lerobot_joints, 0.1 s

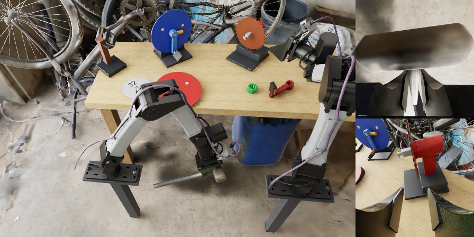R joints -9 106 61 48 -54 13, 492 -262 678, 70 71 3, 71 -69 -18, 44. L joints -67 130 60 -6 16 10, 101 -10 334, -16 -32 -93, -96 -16 22, 21. Camera -410 -17 1332, 61 12 -78, 12 -99 -6
{"right_j1.pos": -8.9, "right_j2.pos": 105.7, "right_j3.pos": 60.8, "right_j4.pos": 47.7, "right_j5.pos": -54.5, "right_j6.pos": 12.6, "right_grip.pos": 50, "left_j1.pos": -66.6, "left_j2.pos": 129.7, "left_j3.pos": 59.7, "left_j4.pos": -6.2, "left_j5.pos": 15.9, "left_j6.pos": 10.1, "left_grip.pos": 24}

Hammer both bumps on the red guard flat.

{"right_j1.pos": -8.3, "right_j2.pos": 111.9, "right_j3.pos": 69.6, "right_j4.pos": 45.7, "right_j5.pos": -61.2, "right_j6.pos": 3.2, "right_grip.pos": 51, "left_j1.pos": -71.8, "left_j2.pos": 148.7, "left_j3.pos": 70.7, "left_j4.pos": -1.9, "left_j5.pos": 10.2, "left_j6.pos": 9.6, "left_grip.pos": 0}
